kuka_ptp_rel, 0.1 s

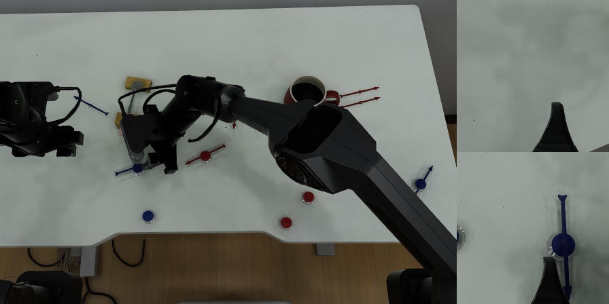R joints 44 161 -119 46 44 -95, 294 176 58, -19 56 -81, 94 33 1, 43. L joints 3 105 -42 4 27 0, 279 323 140, 9 -1 -100, -2 -100 1, 51. Camera -1 5 855, 35 0 -94, -2 -100 -1

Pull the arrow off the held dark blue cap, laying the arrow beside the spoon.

R: PTP_REL {A1 0.56, A2 1.86, A3 -2.21, A4 -0.21, A5 -0.08, A6 0.88}
R: GRIP(42.0)
L: GRIP(51.5)
